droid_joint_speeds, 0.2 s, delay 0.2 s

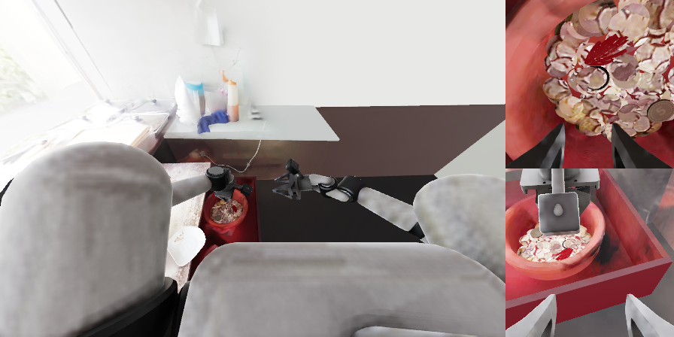R joints -2 61 -28 -127 26 11 -38, 435 -39 36, 22 87 -44, 97 -25 -1, 45. L joints -27 49 -55 -113 -42 40 -74, 449 174 -71, 2 7 -100, -99 17 -1, 31. Torso joints 694. Base. Camera 64 58 513, 70 0 -71, 0 -100 0

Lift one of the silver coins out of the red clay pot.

[0.00, 0.00, 0.00, 0.00, 0.00, 0.00, 0.00, 0.49, 0.06, -0.08, 0.00, 0.13, -0.04, -0.06, 0.07, 0.66, 0.000, 0.000, 0.000, 0.00]
